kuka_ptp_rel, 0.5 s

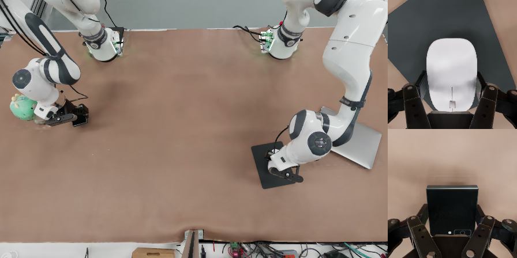R joints -17 12 8 -148 -4 161 -21, 441 -587 34, 0 0 -100, 30 -95 0, 72. L joints -5 42 -8 -93 8 134 2, 671 394 39, -2 1 -100, -33 -94 0, 62. Camera 826 27 938, -33 -2 -94, 0 100 -2

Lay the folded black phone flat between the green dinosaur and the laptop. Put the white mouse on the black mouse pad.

R: PTP_REL {A1 0.65, A2 1.75, A3 -0.71, A4 0.29, A5 -0.55, A6 1.44, A7 0.47}
R: GRIP(32.4)
L: PTP_REL {A1 -0.14, A2 1.03, A3 0.17, A4 0.27, A5 0.07, A6 0.80, A7 -0.05}
L: GRIP(21.7)
